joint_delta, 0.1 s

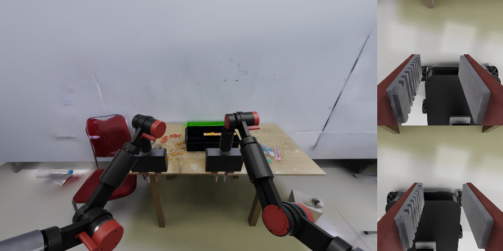R joints 165 -117 -69 -44 -30 111 7, 559 -130 156, 8 0 -100, -1 -100 0, 32. L joints -140 -118 110 -68 4 119 -32, 559 161 160, 8 0 -100, -1 -100 0, 31. Torso joints 425. Base. Head 0 30. Camera 98 -1 682, 87 1 -49, 0 -100 -2

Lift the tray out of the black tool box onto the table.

R500500500500500500500498 L500500500500500500500499 B510496500
